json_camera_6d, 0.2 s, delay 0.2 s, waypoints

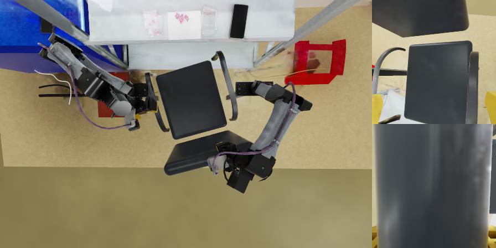R 158 139 721, -34 0 94, -29 -95 -10, 58. L -174 -44 699, 52 35 78, -85 28 44, 92. Camera 866, -4 8 -100
{"right": {"position": [0.158, 0.139, 0.721], "rotation": [-0.898, 0.302, -0.321, -0.285, -0.953, -0.100], "gripper": 0.058}, "left": {"position": [-0.174, -0.044, 0.699], "rotation": [0.065, 0.892, -0.448, -0.852, 0.283, 0.440], "gripper": 0.092}}

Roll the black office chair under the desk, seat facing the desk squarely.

{"right": {"position": [0.150, 0.142, 0.721], "rotation": [-0.896, 0.293, -0.335, -0.283, -0.956, -0.078], "gripper": 0.018}, "left": {"position": [-0.179, -0.034, 0.580], "rotation": [-0.163, 0.743, -0.649, -0.693, 0.382, 0.612], "gripper": 0.093}}
